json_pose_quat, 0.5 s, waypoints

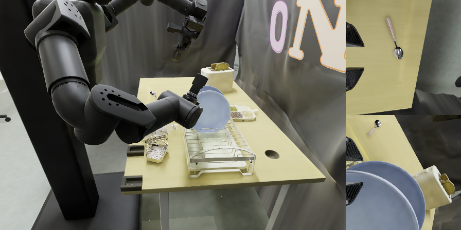R 423 16 190, 20 91 -36, 86 -35 -38, 32. L 380 416 299, -39 44 -81, 3 89 46, 32. Camera 269 -828 614, 7 86 -50, 100 -8 0
{"right": {"position": [0.423, 0.016, 0.190], "rotation": [0.437, -0.739, -0.369, -0.357], "gripper": 0.032}, "left": {"position": [0.380, 0.416, 0.299], "rotation": [0.197, 0.031, -0.951, -0.237], "gripper": 0.032}}

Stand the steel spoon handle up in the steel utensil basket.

{"right": {"position": [0.427, -0.034, 0.237], "rotation": [0.435, -0.740, -0.366, -0.359]}, "left": {"position": [0.379, 0.416, 0.299], "rotation": [0.196, 0.031, -0.951, -0.237], "gripper": 0.033}}
